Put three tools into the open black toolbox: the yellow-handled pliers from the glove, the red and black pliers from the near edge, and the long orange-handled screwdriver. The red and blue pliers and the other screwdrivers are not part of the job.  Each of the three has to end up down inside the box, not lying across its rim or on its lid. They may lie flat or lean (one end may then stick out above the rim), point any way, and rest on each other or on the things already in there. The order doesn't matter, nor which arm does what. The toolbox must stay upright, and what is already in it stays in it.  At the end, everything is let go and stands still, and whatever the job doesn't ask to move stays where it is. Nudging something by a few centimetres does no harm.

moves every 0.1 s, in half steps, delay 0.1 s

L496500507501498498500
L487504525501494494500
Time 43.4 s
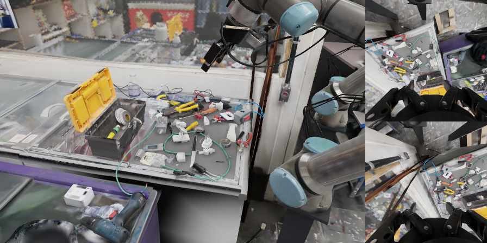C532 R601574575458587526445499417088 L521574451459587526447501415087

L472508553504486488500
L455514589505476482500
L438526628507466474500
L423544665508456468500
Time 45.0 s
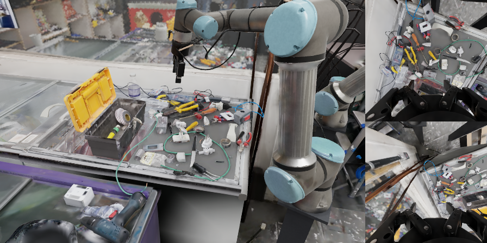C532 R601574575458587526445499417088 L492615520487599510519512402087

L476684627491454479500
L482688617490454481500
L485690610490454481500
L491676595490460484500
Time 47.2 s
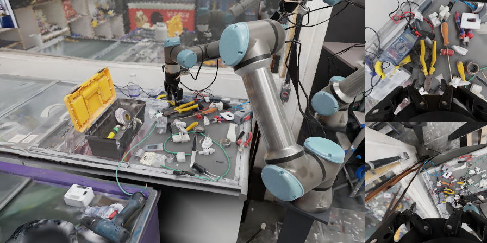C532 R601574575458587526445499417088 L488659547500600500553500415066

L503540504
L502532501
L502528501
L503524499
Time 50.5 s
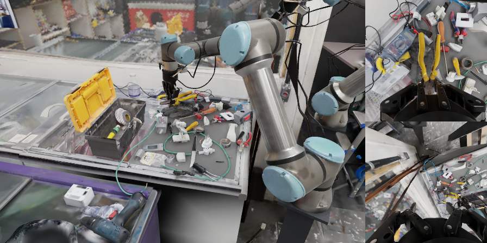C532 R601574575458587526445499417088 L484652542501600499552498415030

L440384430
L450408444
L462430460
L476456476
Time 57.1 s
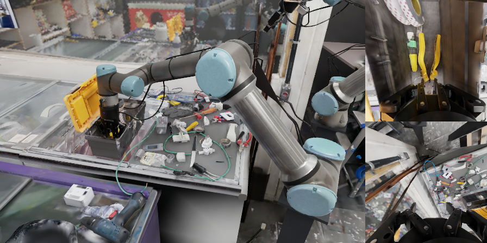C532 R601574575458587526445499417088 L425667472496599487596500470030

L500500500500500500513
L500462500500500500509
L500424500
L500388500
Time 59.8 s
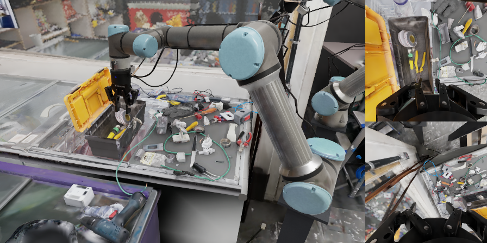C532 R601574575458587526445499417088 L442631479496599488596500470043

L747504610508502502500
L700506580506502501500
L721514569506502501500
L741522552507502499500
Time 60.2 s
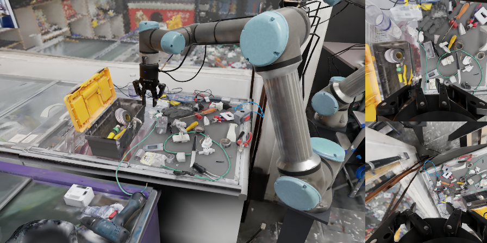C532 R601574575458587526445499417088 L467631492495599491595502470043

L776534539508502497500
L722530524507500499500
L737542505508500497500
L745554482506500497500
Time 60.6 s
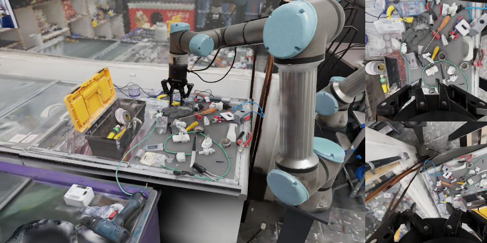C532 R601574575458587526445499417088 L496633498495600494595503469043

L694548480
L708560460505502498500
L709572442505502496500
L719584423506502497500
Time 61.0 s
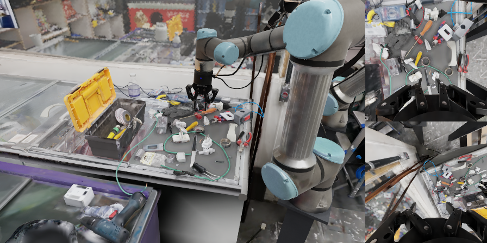C532 R601574575458587526445499417088 L519638497496600496595502469043

L716594408505502496500
L698598398505500496500
L670596395505500496500
L640590402
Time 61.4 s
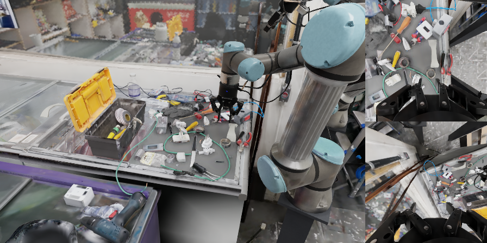C532 R601574575458587526445499417088 L548649487498600499595502469043

L607576416
L576558436502502496500
L546540459
L526524475
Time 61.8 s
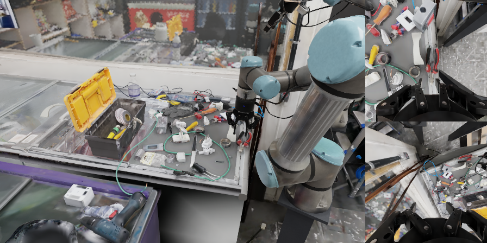C532 R601574575458587526445499417088 L562658476499600500595501469043

L514514487
L506508492
L503504495
L502504496
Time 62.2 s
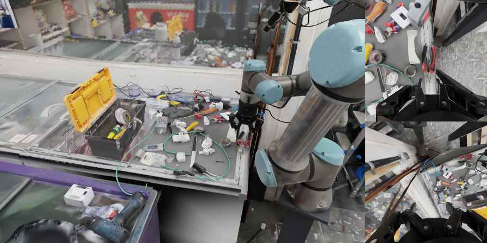C532 R601574575458587526445499417088 L564660474500600500595500468043

hold
hold
hold
hold
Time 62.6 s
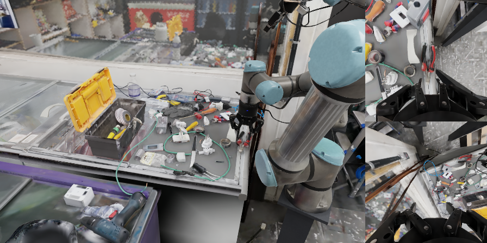C532 R601574575458587526445499417088 L565661474500600500595500468043

hold
L499510502
L499522502
L499534502
L499542502
L499546502500502500500
L498538499
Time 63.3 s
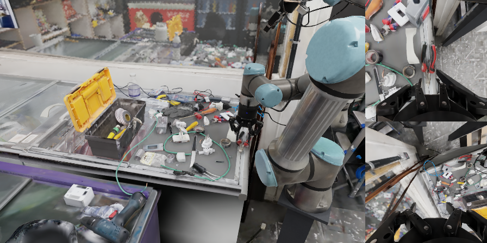C532 R601574575458587526445499417088 L565664474500600500595500468043

L498532499
L498526499
L498522499
L500520500
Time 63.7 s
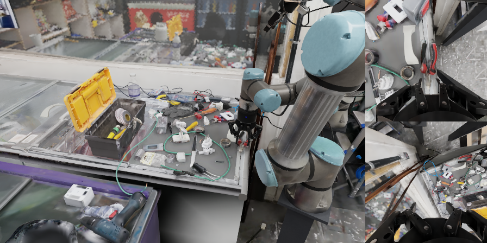C532 R601574575458587526445499417088 L565668474500600500594500467043

L500520500
L500520500
L500520500
L500520500
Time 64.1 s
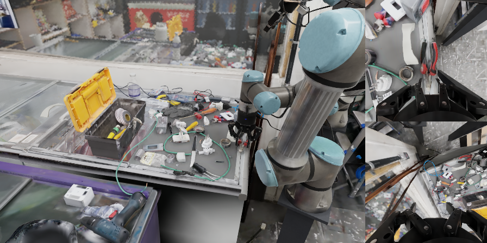C532 R601574575458587526445499417088 L565671474500600500594500467043

L500520500
L500520500
L500520500
L500520500
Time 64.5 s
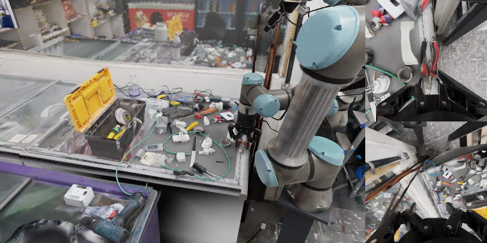C532 R601574575458587526445499417088 L565673474500600500594500467043

L500514500500500500460
L500510500500500500460
L500506500500500500460
hold
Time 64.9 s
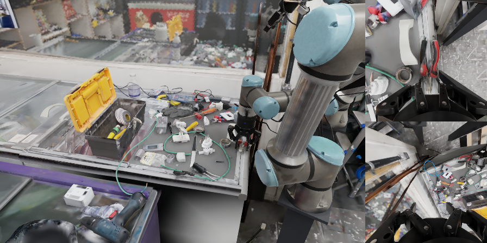C532 R601574575458587526445499417088 L565675474500600500594500467036

L500500500500500500471
L500500500500500500478
L501500498500500500478
L501500498500500500478
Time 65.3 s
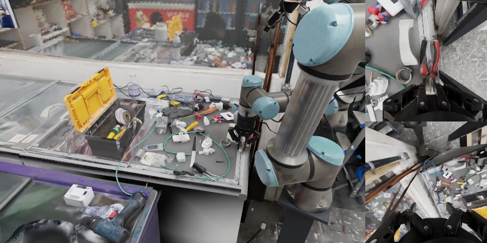C532 R601574575458587526445499417088 L565675474500600500594500467022

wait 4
L498466499
L498432499
L499398502
L498376504
L499398502
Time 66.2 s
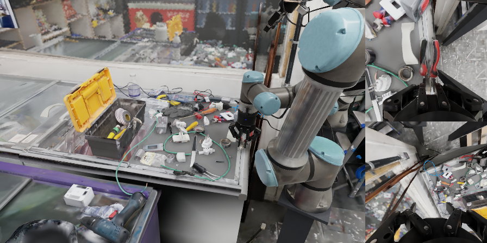C532 R601574575458587526445499417088 L565669474500600500594500467022

L500426500
L498456499
L500476500
L499488502
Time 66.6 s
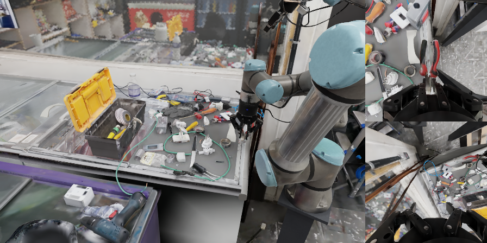C532 R601574575458587526445499417088 L565660474500600500594500467022

L499492502
L499496502
hold
hold
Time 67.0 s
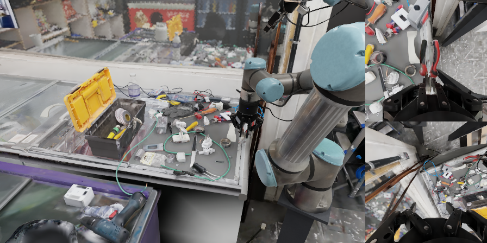C532 R601574575458587526445499417088 L565658474500600500594500467022

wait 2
L496498503
L486490513
L471476530
L447458549
L423442566497498501490
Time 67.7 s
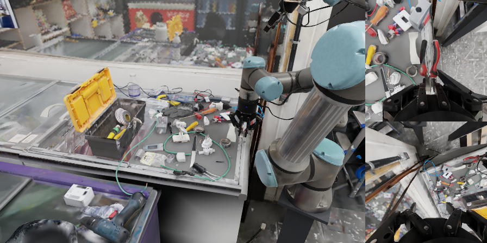C532 R601574575458587526445499417088 L563657476500600501594500467022

L394428582
L365418594
L332412601497496501490
L300412601
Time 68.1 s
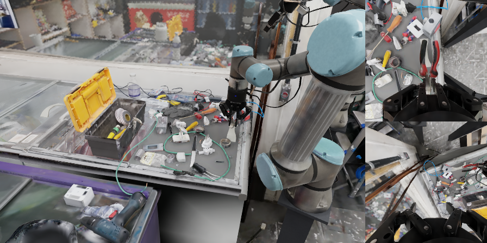C532 R601574575458587526445499417088 L552649485500600500595500468022

L268414593499494502490
L314438567
L292444556
L269450539
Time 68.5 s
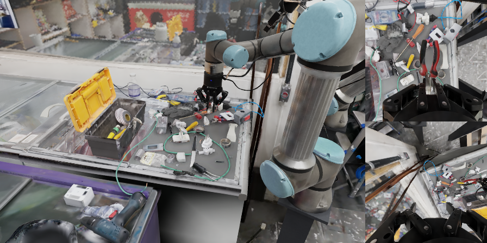C532 R601574575458587526445499417088 L528638497499600500595500470022

L234454525498496499490
L281466512
L264474494
L251482471498496499490
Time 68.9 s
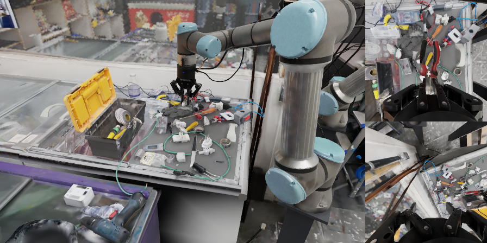C532 R601574575458587526445499417088 L500633501499600499596500471022

L301490470
L282496451
L273504428497496501490
L258510407
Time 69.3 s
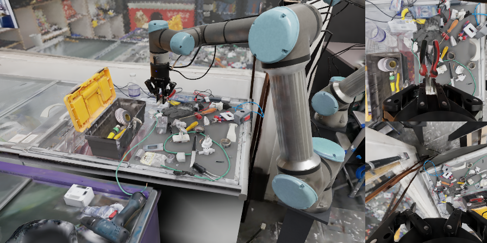C532 R601574575458587526445499417088 L474631498500600499596500472022

L308510418
L313516404
L326520397498496499490
L332524389
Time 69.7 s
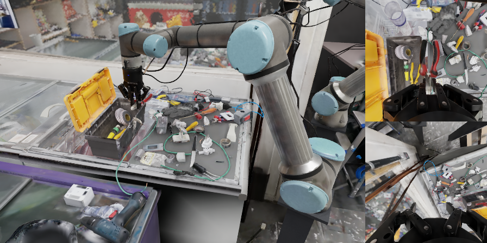C532 R601574575458587526445499417088 L448632488499600498596500473022

L348526389
L374524400
L408520422
L442514447
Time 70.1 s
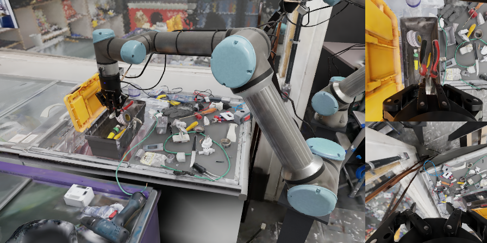C532 R601574575458587526445499417088 L431634476499600498597500475022

L467510469
L484506483
L493504492
L497504496
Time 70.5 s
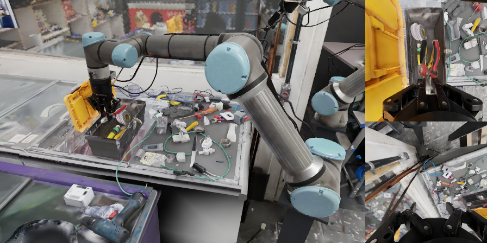C532 R601574575458587526445499417088 L424636470499600498597500475022

hold
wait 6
L500512500
L500524500
L500536500
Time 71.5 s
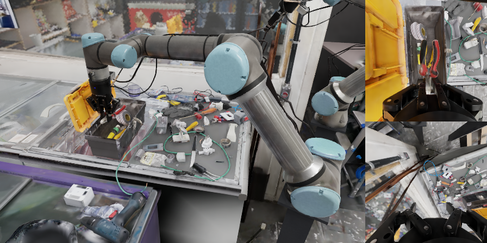C532 R601574575458587526445499417088 L424636470500600498597500475022

L500544500503500499490
L500548500
L500538500
L500538500
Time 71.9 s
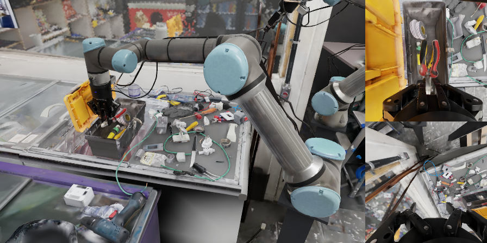C532 R601574575458587526445499417088 L424641470500600498597500475022

L500540500
L500544500
L500548500
L500550500
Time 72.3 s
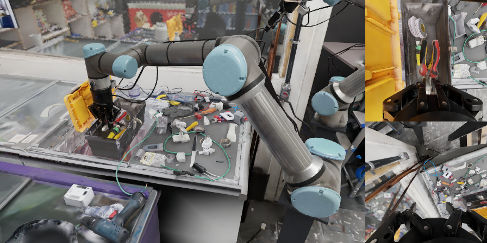C532 R601574575458587526445499417088 L424645470500600499597500475022

L500550500
L500540500
L500540500
L500540500
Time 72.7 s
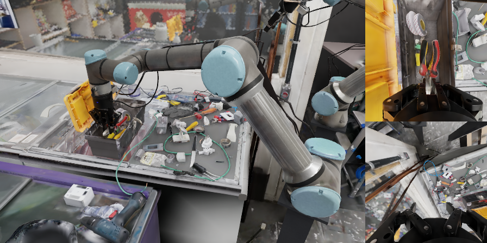C532 R601574575458587526445499417088 L424651470500600499597500475022

L500544500
L500548500
L500550500
L500550500
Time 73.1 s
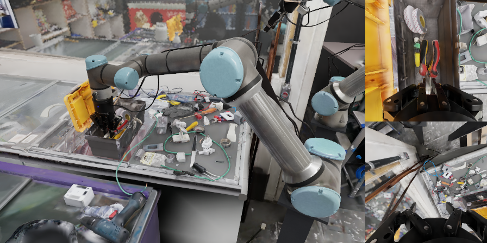C532 R601574575458587526445499417088 L424655470500600499597500475022

L500540500
L500532500
L500526500
L501522498
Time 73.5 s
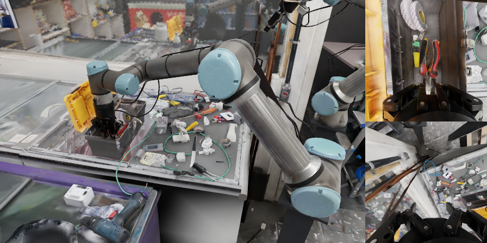C532 R601574575458587526445499417088 L424660470500600499597500475022

L501522498
L501522498
L500522500
L500516500
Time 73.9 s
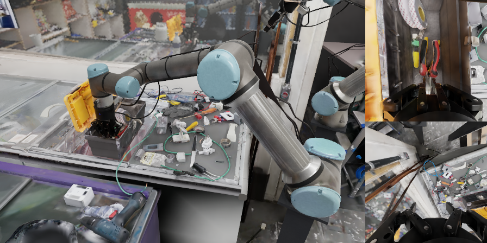C532 R601574575458587526445499417088 L424663470500600499597500475022

L500512500
L500508500500500500514
L500504500500500500513
L500502500500500500513
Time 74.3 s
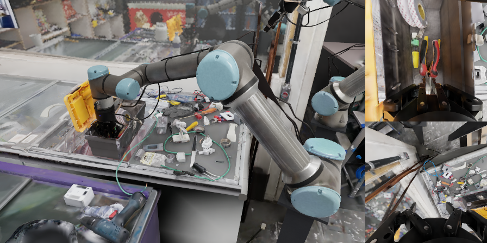C532 R601574575458587526445499417088 L424665470500600499597500475022

L500500500500500500513
L500454500500500500507
L500410500
L500366500
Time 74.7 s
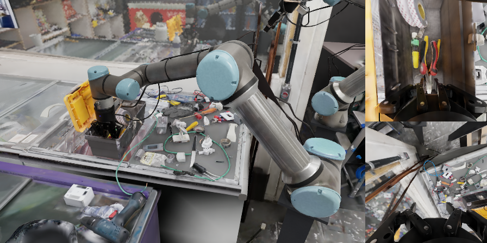C532 R601574575458587526445499417088 L424664470500600499597499475035

L500332500
L521326516
L541330530
L565336548
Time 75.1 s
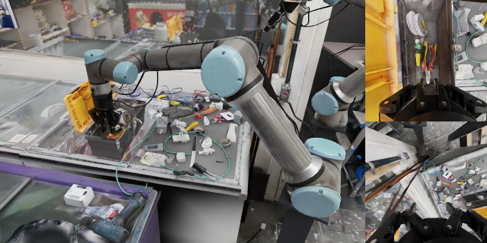C532 R601574575458587526445499417088 L424650470500600498597499475034

L556376543
L566380551
L550414538
L537440528
